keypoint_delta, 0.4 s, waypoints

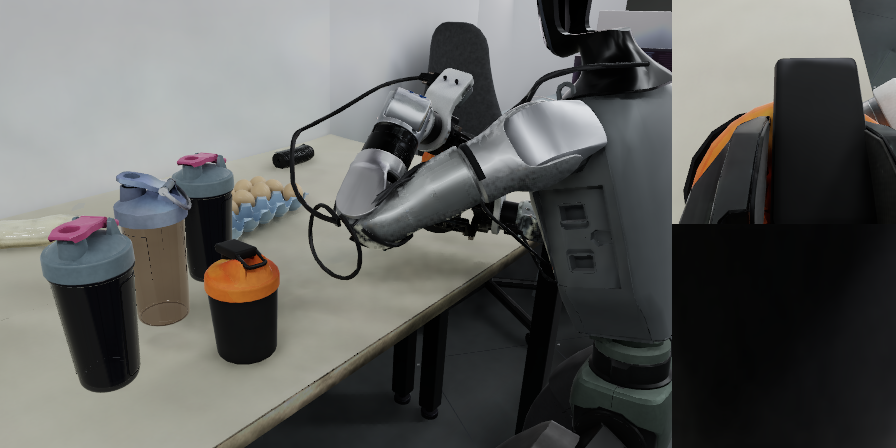R 171 330 910, -91 -5 42, 41 -29 86, 78. L 191 212 861, 60 37 71, 70 19 -69, 29. Camera 411, 0 37 93, 100 0 0

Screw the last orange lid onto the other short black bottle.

R500503499517488535483512464 L516496531461513525500525483
